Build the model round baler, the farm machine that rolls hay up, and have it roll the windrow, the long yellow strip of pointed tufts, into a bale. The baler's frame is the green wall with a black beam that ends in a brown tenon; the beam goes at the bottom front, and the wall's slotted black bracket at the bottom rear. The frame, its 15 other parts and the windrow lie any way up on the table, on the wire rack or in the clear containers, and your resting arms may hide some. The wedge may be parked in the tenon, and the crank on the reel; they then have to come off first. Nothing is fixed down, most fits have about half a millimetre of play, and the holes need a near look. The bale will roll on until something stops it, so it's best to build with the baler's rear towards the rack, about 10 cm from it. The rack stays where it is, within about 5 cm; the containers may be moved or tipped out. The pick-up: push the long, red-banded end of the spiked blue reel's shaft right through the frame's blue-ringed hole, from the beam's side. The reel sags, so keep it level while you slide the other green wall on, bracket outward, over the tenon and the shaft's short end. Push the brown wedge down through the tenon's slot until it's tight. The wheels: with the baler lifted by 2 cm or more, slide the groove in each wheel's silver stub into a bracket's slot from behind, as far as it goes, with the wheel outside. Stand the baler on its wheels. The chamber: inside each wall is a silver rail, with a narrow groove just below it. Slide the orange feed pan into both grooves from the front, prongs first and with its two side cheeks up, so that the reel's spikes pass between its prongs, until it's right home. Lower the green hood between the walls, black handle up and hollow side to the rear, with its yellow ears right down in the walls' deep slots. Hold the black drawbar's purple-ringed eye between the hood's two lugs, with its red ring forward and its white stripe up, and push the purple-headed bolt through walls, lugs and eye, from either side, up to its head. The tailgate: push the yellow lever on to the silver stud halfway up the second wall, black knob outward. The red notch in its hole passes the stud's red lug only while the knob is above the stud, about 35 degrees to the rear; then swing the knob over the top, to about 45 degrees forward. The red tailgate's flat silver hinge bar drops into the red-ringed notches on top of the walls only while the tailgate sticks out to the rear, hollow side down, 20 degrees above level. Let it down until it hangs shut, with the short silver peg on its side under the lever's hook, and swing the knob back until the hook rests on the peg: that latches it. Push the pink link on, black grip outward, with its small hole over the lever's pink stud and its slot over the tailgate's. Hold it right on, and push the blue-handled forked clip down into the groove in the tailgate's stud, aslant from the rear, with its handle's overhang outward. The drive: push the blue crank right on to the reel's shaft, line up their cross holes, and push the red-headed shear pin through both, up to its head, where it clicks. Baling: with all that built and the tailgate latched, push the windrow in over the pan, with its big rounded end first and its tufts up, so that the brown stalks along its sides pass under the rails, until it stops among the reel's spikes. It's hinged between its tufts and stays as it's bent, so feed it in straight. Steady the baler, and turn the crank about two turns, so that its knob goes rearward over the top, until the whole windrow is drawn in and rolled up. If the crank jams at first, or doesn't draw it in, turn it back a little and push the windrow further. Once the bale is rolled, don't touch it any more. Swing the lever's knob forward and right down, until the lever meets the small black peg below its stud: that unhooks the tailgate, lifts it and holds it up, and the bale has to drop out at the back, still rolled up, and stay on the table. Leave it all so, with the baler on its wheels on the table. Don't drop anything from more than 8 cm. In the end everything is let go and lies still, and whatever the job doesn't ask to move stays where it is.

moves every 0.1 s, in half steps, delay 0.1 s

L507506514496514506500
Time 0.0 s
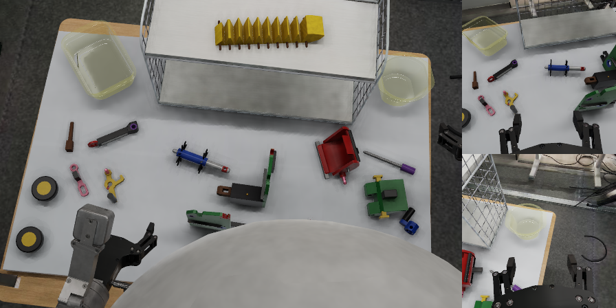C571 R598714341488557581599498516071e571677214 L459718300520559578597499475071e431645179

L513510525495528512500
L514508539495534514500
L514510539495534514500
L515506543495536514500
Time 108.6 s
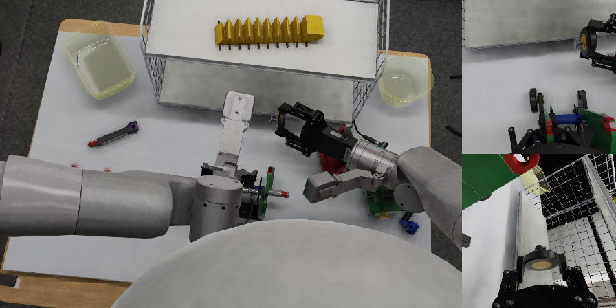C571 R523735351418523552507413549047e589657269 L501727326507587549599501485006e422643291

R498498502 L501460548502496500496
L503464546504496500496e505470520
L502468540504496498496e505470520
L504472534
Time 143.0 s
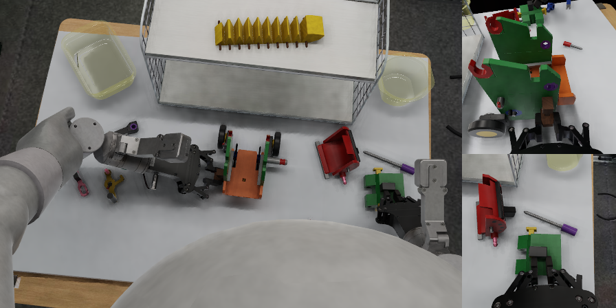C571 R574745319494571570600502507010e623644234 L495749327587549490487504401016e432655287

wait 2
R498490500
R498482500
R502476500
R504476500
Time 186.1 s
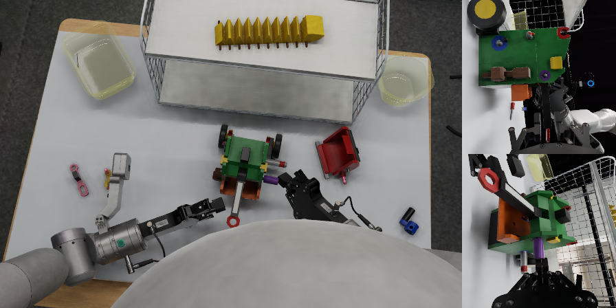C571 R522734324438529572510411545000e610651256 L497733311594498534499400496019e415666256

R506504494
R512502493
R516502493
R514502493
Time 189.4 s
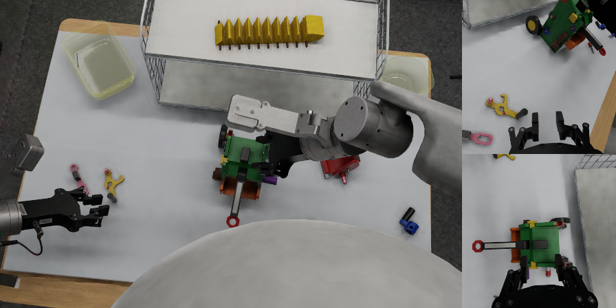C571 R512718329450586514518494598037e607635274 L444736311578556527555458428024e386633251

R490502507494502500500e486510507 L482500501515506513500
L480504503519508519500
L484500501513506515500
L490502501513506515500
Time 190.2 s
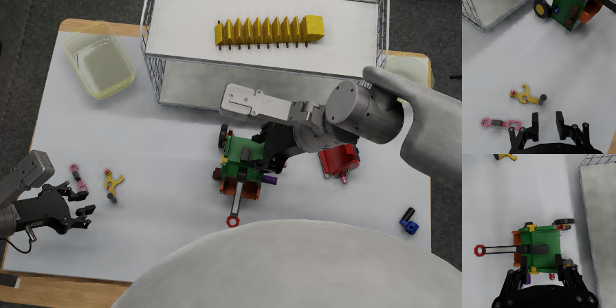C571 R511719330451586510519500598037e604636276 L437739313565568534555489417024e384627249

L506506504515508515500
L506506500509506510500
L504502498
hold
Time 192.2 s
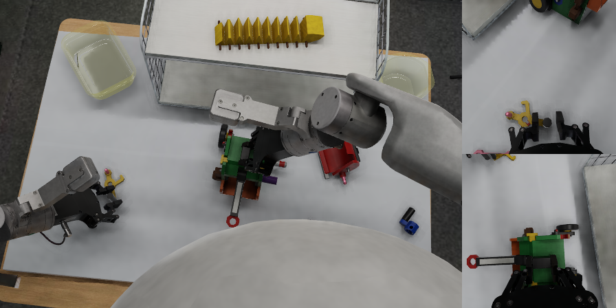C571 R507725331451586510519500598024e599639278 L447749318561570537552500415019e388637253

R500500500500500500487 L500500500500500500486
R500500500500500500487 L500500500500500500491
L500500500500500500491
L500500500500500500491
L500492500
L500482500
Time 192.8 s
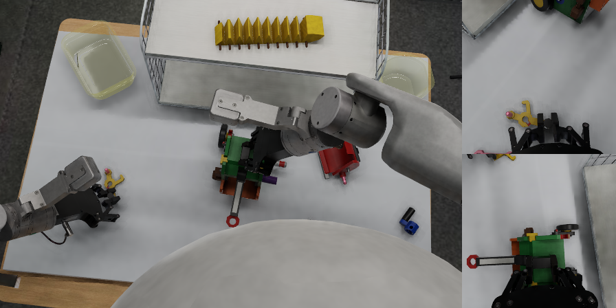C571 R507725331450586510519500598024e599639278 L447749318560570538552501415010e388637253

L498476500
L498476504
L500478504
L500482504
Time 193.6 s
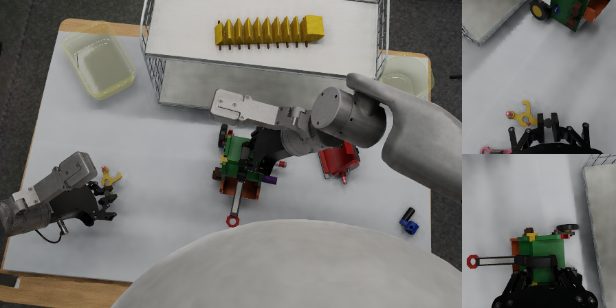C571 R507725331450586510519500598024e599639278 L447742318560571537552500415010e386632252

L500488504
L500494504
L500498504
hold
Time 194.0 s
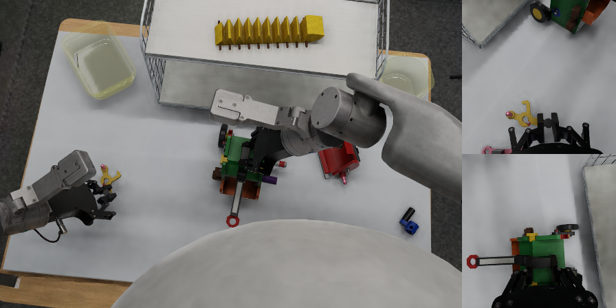C571 R507725331450586510519500598024e599639278 L447741318560571537552500415011e385631251

hold
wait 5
L510498507490490495491
L521494515477482487491
L533490518475480483491
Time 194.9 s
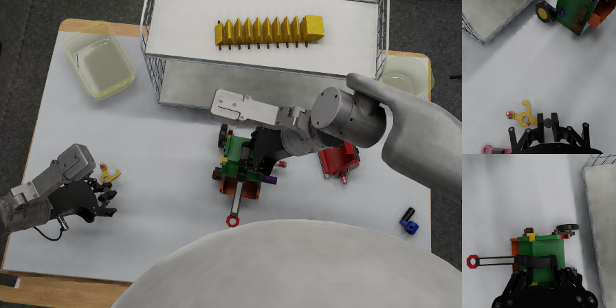C571 R507725331450586510519500598024e599639278 L447741319560571537557494418011e386631252

L531492522477480485491
L529494520475480485491
L527492522475478485491
L527492524475478485491
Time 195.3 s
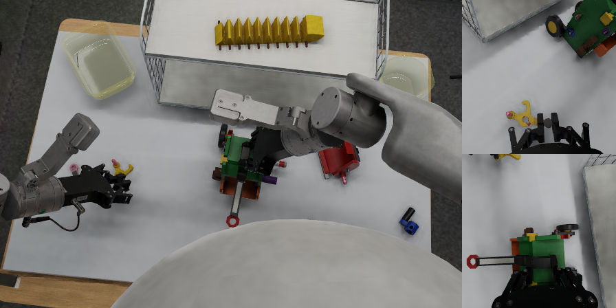C571 R507725331450586510519500598024e599639278 L454739323562571533567473431011e387634254

L529492524475480485491
L529492524477480485491
L530490526477478485491
L530492526475478485491
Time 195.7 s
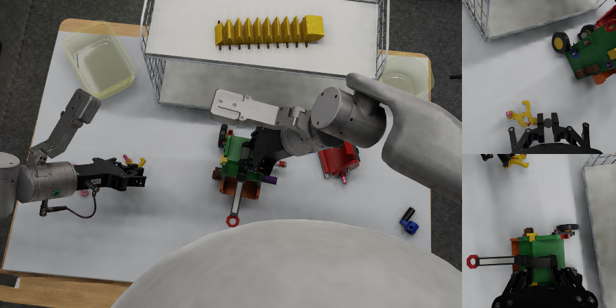C571 R507725331450586510519500598024e599639278 L460738328565570530573454450011e390638257

L530492526475478485491
L528492526475478485491
L528492526477478485491
L528492526477478485491
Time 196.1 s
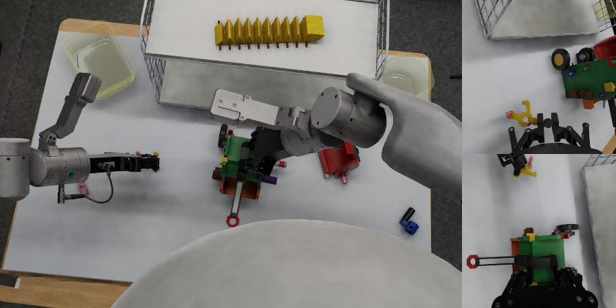C571 R507725331450586510519500598024e599639278 L466736333568568528574438472011e393641260

L527494524475478485491
L527494524475478485491e520528505
L527494524475478485491e522528503
L527496520475478485491
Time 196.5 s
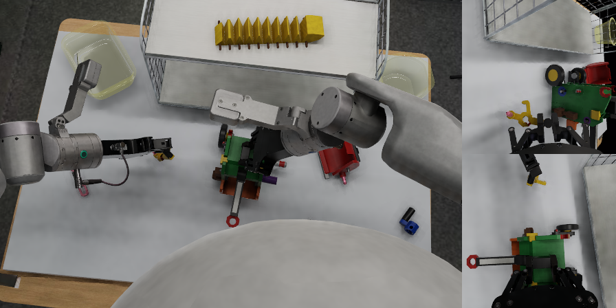C571 R507725331450586510519500598024e599639278 L472734338570566527569427496011e396646262

L527496518475478485491
L527494518475478485491
L525496519475478485491
L525496517475478485491
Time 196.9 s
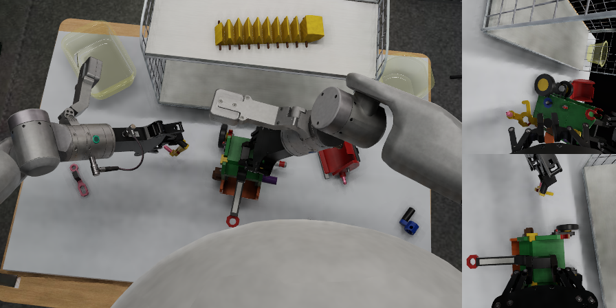C571 R507725331450586510519500598024e599639278 L477733342573563527559422522011e401650263

L525496517475478485491
L525496515475478485491
L525498513475478487491
L523500511475478487491e529536484
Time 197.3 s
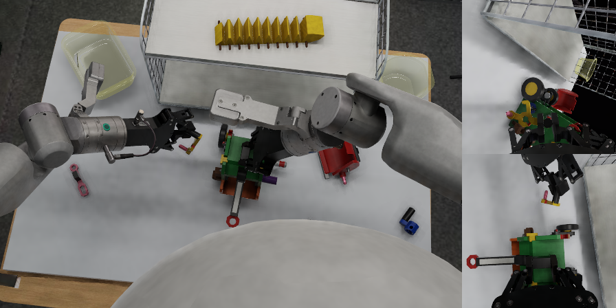C571 R507725331450586510519500598024e599639278 L483732345575560527545423545010e404654264

L520502507477480485491e533542476
L514502503485486489491
L510502501486488493491
L510500503483486491491
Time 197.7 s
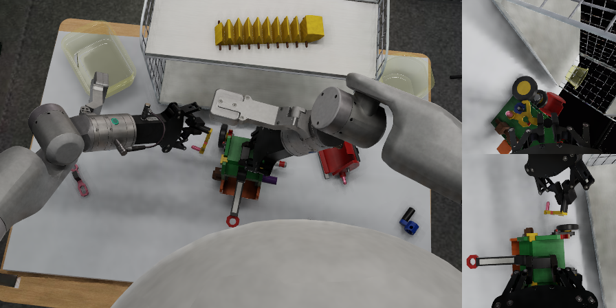C571 R507725331450586510519500598024e599639278 L487731347577557528533427560010e410660261

L514502501485486491491
L508504500490490495491
L508502500490490495491e533530474
L510500499487486491491e542534471
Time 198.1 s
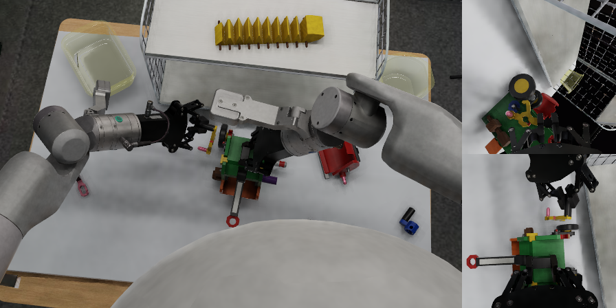C571 R507725331450586510519500598024e599639278 L489731347577557529524432569010e415665258

L516500497485484489491
L510502497488488493491
L504500500494496496491e523514489
Le514508493
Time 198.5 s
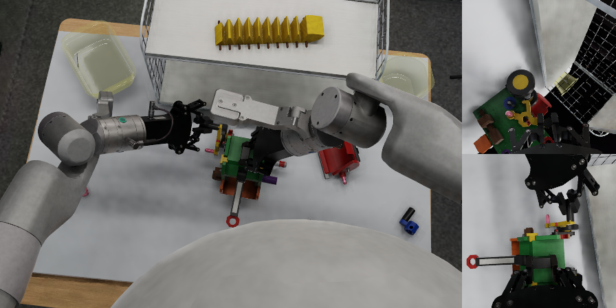C571 R507725331450586510519500598024e599639278 L491731347578555530515437576010e422670254

hold
L500504496
L500504496
hold
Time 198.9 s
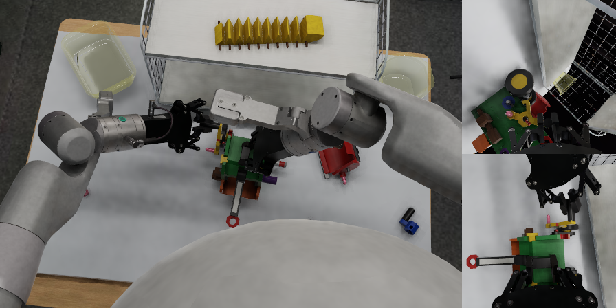C571 R507725331450586510519500598024e599639278 L491731347578555530514437576010e423671253

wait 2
L504500500
L508500498
L512498497e529514488
L512498497e537518488
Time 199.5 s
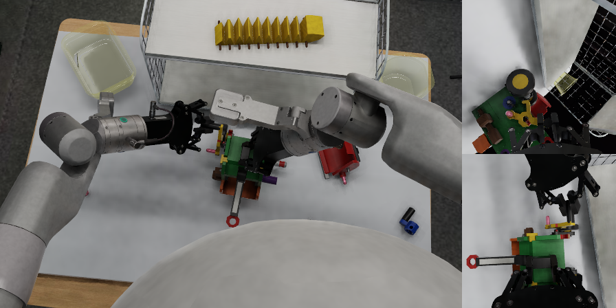C571 R507725331450586510519500598024e599639278 L491732347578556530515437576010e424671253

L514494499
L512496499
L508498498e522508495
Le520508495
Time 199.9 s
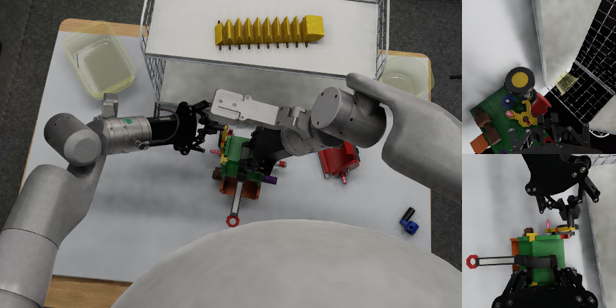C571 R507725331450586510519500598024e599639278 L493731346578555530515437576011e429674251

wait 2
L504500500
L506500500
L510500499
L512500497e542512494
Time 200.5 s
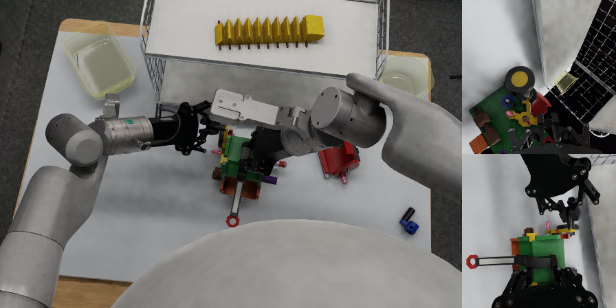C571 R507725331450586510519500598024e599639278 L494731346578555530514437576011e431675251

L508500500e540512494
L506498500
hold
hold
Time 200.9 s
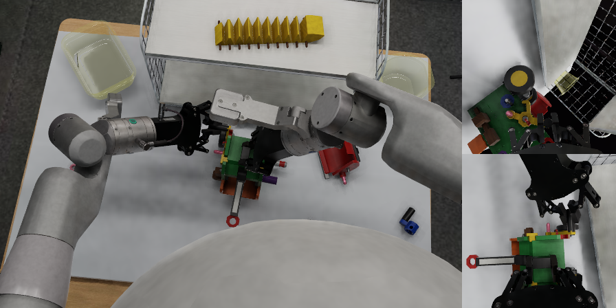C571 R507725331451586510519500598024e599639278 L495731346578555530515437576011e436676250

hold
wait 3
L502496496516502497491
L502494494530502494491
L499494490534500492491
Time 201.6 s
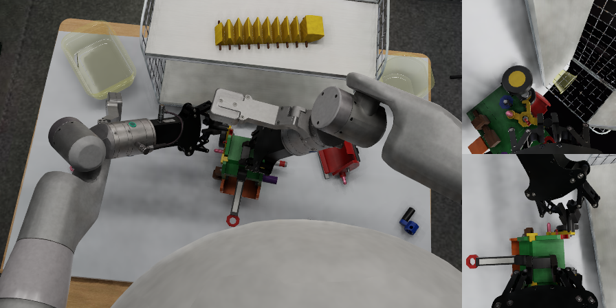C571 R507725331451586510519499598024e599639278 L495731346579552534514431571011e435676248

L499494488534500492491
L499496488534500492491
L499496488534500492491
L499498488534500492491
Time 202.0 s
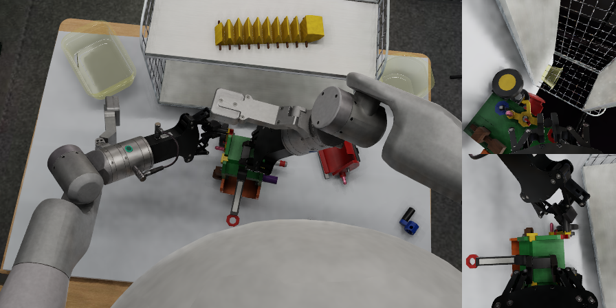C571 R507725331451586510519499598024e599639278 L495730344581537546510415551011e434677241

L499498488534502492491
L499500488532502492491
L499500488532500494491
L499500488534500494491
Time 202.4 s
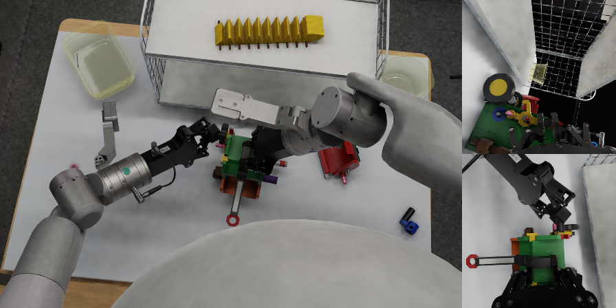C571 R507725331451586510519499598024e599639278 L494729342582520553505404528011e432676240

L499500488534502494491
L499502488534502494491
L499502490534502494491
L502504494520502497514
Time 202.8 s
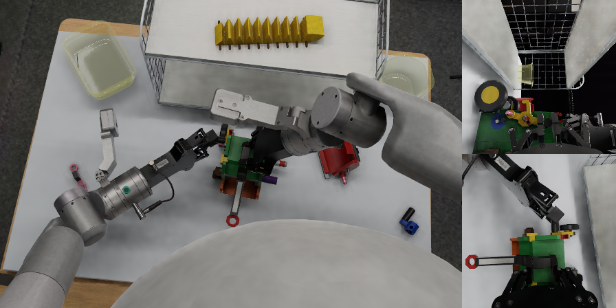C571 R507725331450586510519500598024e599639278 L494729340583502556500400503010e431676244

hold
hold
L496500502502500500494
L494500504502500500491
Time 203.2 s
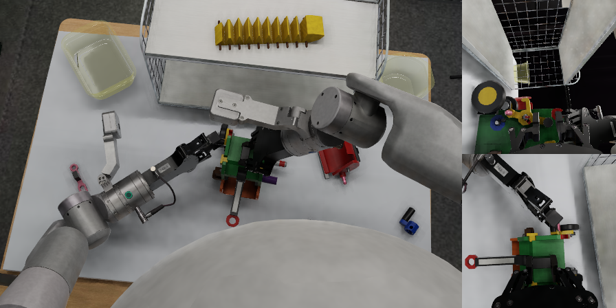C571 R507725331450586510519500598024e599639278 L495729339584498555499400498021e432675247

L496500502500500502494
hold
hold
hold
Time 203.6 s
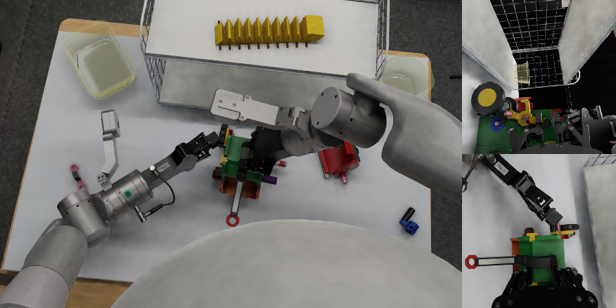C571 R507725331450586510519500598024e599639278 L494729339584498555499400497015e432675247

hold
L500502500484500503500
L500502498468500506500
L498500494464500508500
L498500492464500508500
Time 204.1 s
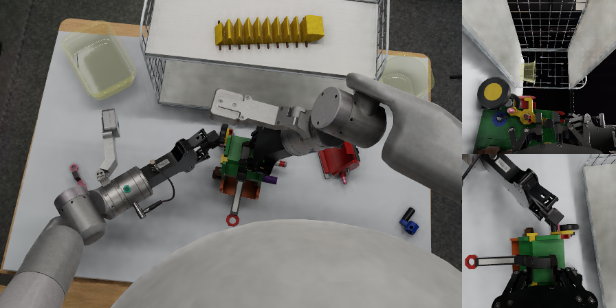C571 R507725331451586510519500598024e599639278 L494729340583509555502401513015e431676242

L497502488464500508500
L499506484464500506500
L499512480464500506500
L499516478464500508500
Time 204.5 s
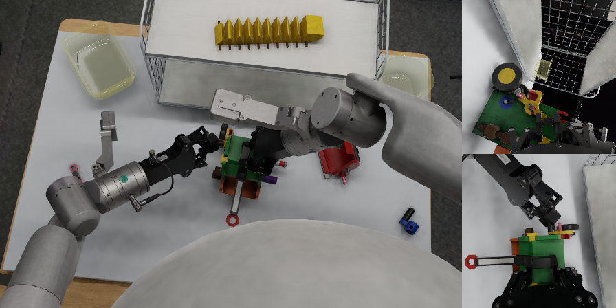C571 R507725331451586510519500598024e599639278 L493731338582528550507408539015e432676236

L499504488480500503507
L502498498496500500507
L502500500500500500505
hold
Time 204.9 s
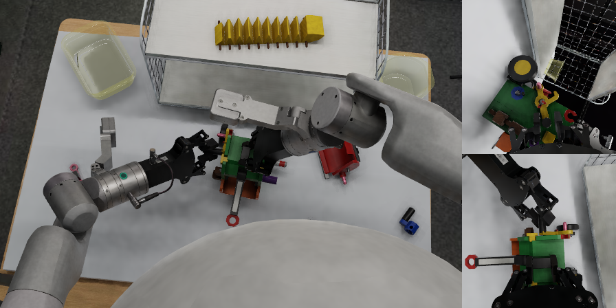C571 R507725331451586510519500598024e599639278 L493732336581535546509414550020e433677234

hold
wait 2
R500500500500500500514 L490494493
R500500500500500500508 L479490487
R504496500500500500505 L469490482e461488484
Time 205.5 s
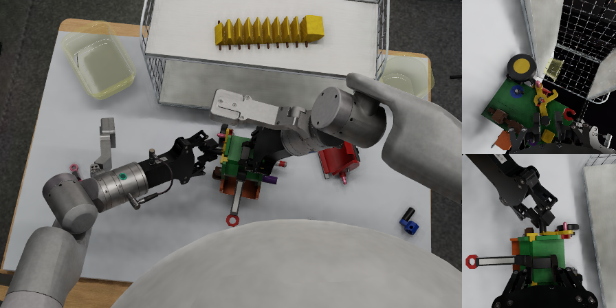C571 R507725331450586510519500598028e599639278 L492731335581535546509414550021e432676233

R506490500 L471490484e457486486
R508488500 L475494483
R510490503 L483492487
R510488503 L490496493
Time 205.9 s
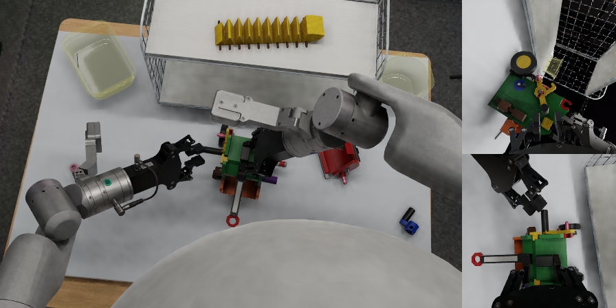C571 R507724330450586509518500598031e600639277 L487729332581535546509414550021e427674230

R510486505 L496500496
R510484505 Le482492505
R510484503 Le478492505
R508484504
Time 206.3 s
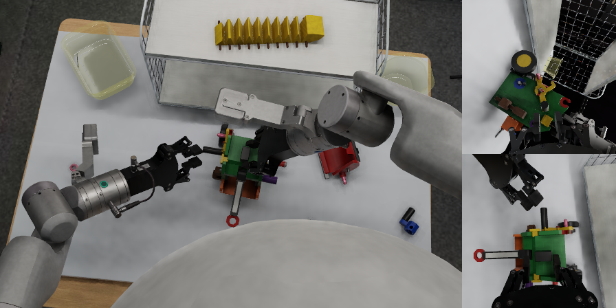C571 R509722330450586509518500598031e601638277 L486729331581535546509414550021e425673230

R508486504
R506490506
R506494506
R504496506
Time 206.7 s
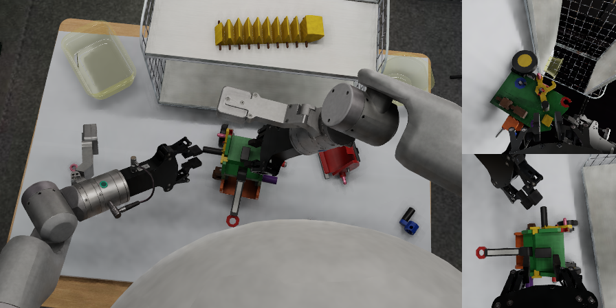C571 R510720329450586509518500598031e602637277 L486729331581535546509414550021e424673230

R504496506
R502496504
R502496504
R502498504
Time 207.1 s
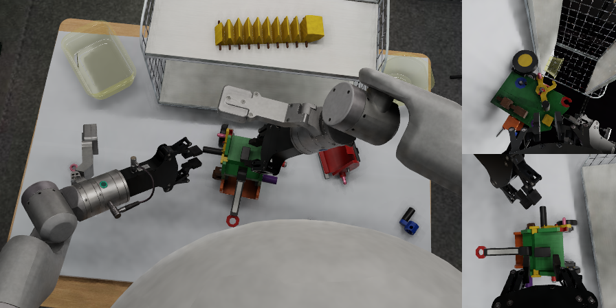C571 R510720330450586509519500598031e603636276 L486729331581536546509414550021e423673230

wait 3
R506494498514492497500
R510490495528486496500
R509488487532482496500
R511490485532482496500
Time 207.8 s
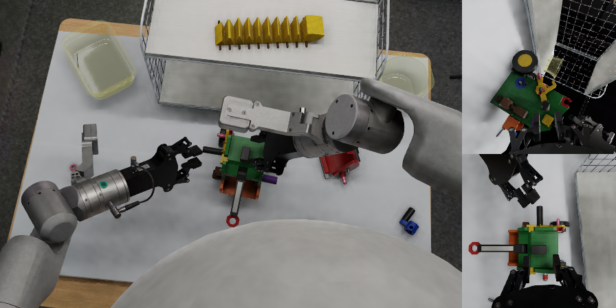C571 R511718330451585518512486598031e606635275 L486729331581535546509414550021e423673230

R511490487532482496500
R511490487530482496500 Le486494505
R511490487530482496500 Le484494505
R511488487532482496500
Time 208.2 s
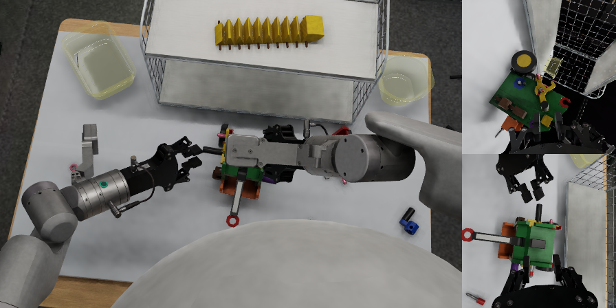C571 R513716329450581531499463593031e611633270 L486729331581535546509414550021e422672230

R511490485532482496500
R511490485530482496500e524500469
R511492485530482496500e522502469
R511494485530484498500
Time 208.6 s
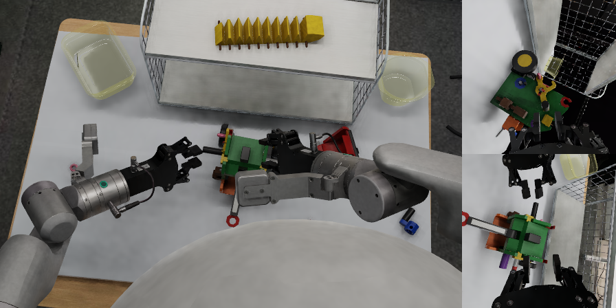C571 R515712328448573544486442580031e616632266 L486729331581535546509414550021e422672230

R511494483530482498500
R511494483530482496500
R511494483530484496500
R511494483530484496500 Le488494505
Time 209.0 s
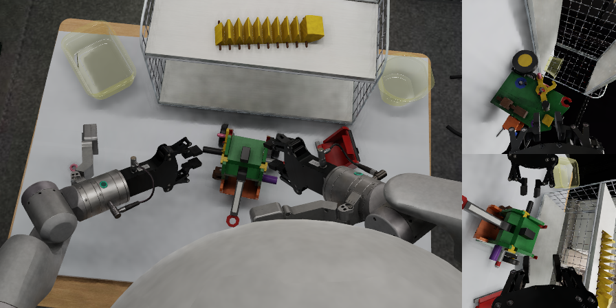C571 R517710326443562553476425562031e620631261 L486729331581535546509414550021e421672231

R511496483530482496500 Le488494505
R511496485530482496500
R513498485530484496500
R515498487530484494500
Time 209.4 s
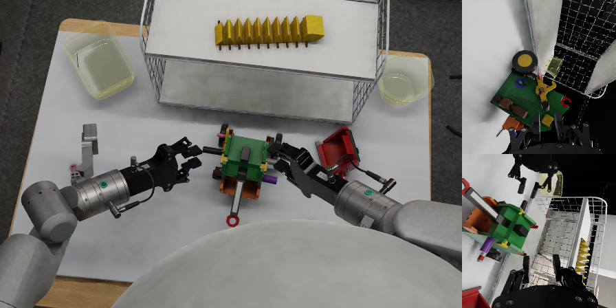C571 R519707324437550559468414539031e622629257 L486729331581535546509414550021e420672231

R513498485528482494495
R513496487530482496495e507506480
R513498489530484496500e507508480
R515502487530486496500
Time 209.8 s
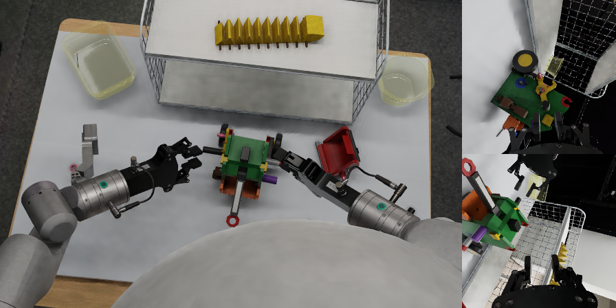C571 R521705322430538561462409513027e624629254 L486729331581536546509414550021e420671231

R513498487530484496500
R513500487530484494500
R513498489532484494500
R513498487530484496500
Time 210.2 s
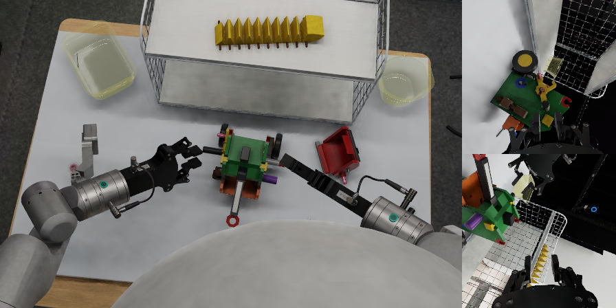C571 R523703321424525560459410486027e624630252 L486729331581535546509414550021e420671231

R511500487530482496500 L512480499508508506500
R511500487532482496500 L524460499517516511500
R509500489532484496500 L534448498521522515500
R509500487530484494500 L538446498523524515500
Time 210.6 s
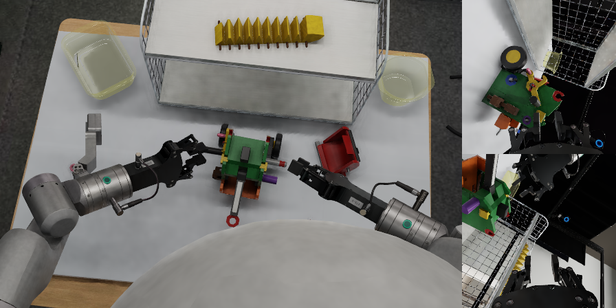C571 R526701319417513555461417460027e624631253 L489724331583536543517411542021e419671232

R507498488530482494500 L542446498525526515500
R509498487532482496500 L544450495525526517500
R509498489532482496500e492516500 L544454497525526517500
R507500488530482496500 L544458495525526517500
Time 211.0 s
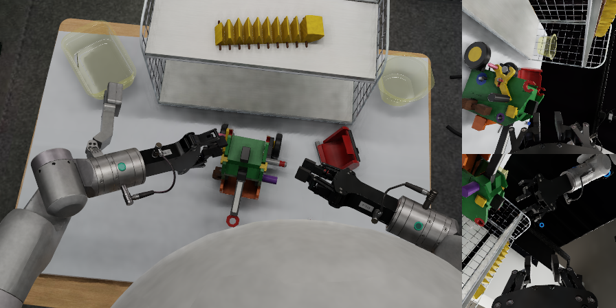C571 R528699316411504546465430437027e623633254 L498714331585539534533408521021e416670236

R509498489532484496500 L544464497525524517500
R507498490532484496500 L546466495525524515500
R507498490532482496500 L546472495525526515496e489490545
R507498490532482496500 L546474497525526517500e489488549
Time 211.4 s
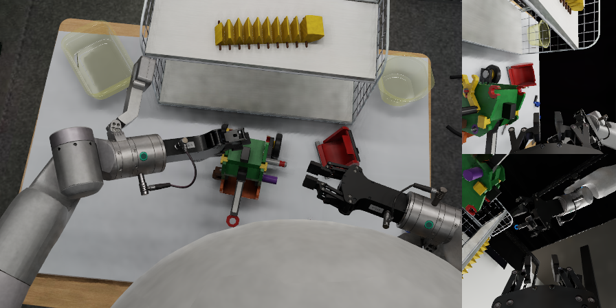C571 R530698314406497534472448419027e621635255 L507707330586544527546411498020e416669242

R509496489530484496500 L542480500527526518500
R511494487530484496500 L544482497525526517500
R531490474518490499500 L540488496521522513500
R546484463 L536492498519518509500
